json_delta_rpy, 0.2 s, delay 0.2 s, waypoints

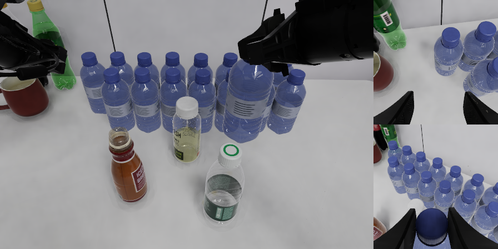R 333 -102 291, 72 46 -51, 54 -84 -1, 29. L 434 244 196, 65 -10 -75, -14 -99 0, 52. Camera 34 -16 440, 72 0 -70, 1 -100 1

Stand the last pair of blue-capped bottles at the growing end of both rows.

{"right": {"position": {"x": 11.6, "y": 53.7, "z": 49.5}, "rotation": {"roll": 1.5, "pitch": -3.1, "yaw": 2.8}, "grip": 0.10}, "left": {"position": {"x": -51.1, "y": 32.1, "z": 7.7}, "rotation": {"roll": 0.1, "pitch": -0.6, "yaw": 1.8}, "grip": 0.54}}
